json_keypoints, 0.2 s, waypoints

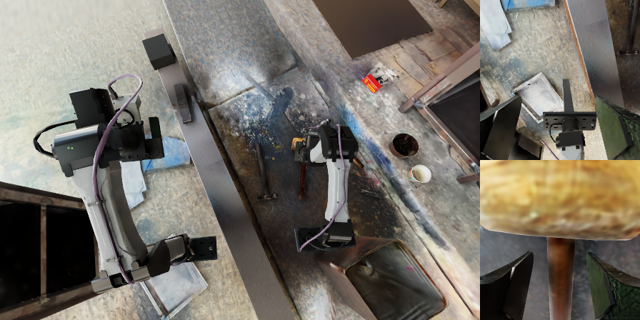R 403 -315 113, 50 -15 -85, -20 -98 5, 61. L 275 293 690, 44 0 -90, 0 -100 0, 87. Camera 40 44 1271, 31 -1 -95, -9 -100 -1
{"right": {"points": [343.2, -296.9, 214.8, 411.5, -275.7, 110.3, 395.1, -354.5, 114.7]}, "left": {"points": [222.4, 293.1, 798.3, 275.0, 239.7, 690.3, 275.3, 346.7, 690.6]}}

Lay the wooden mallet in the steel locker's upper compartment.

{"right": {"points": [342.5, -298.5, 206.7, 411.0, -277.9, 102.4, 394.4, -356.0, 106.7]}}
